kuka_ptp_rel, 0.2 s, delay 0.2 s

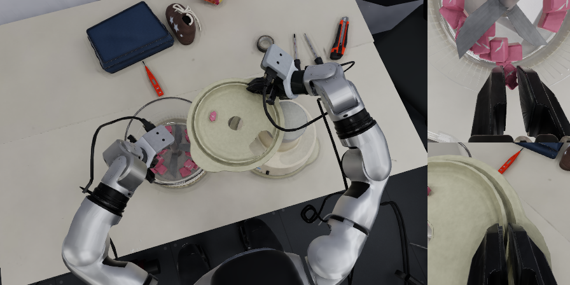R joints -87 -62 46 29 55 49 56, 388 -140 207, 43 68 -59, 79 -61 -13, 7. L joints -103 60 -82 5 -45 66 -55, 316 131 106, 10 -17 -98, -90 -43 -2, 12. Camera 138 30 831, 24 -7 -97, -30 -95 0

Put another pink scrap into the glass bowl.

R: GRIP(0.0)
L: PTP_REL {A1 0.23, A2 -0.16, A3 0.02, A4 0.13, A5 -0.02, A6 -0.14, A7 0.21}
L: GRIP(11.0)
